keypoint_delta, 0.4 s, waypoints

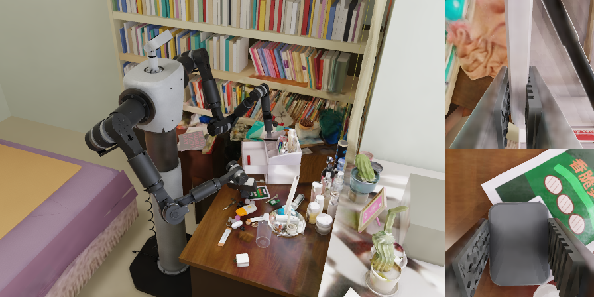R 115 1296 1510, 26 87 41, 93 -11 -36, 38. L 256 1156 1825, 16 99 -1, 0 -1 -100, 9. Camera 1320, 0 56 83, 100 0 0

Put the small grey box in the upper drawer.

R498438501535495487465504514 L500500500500500509499500491
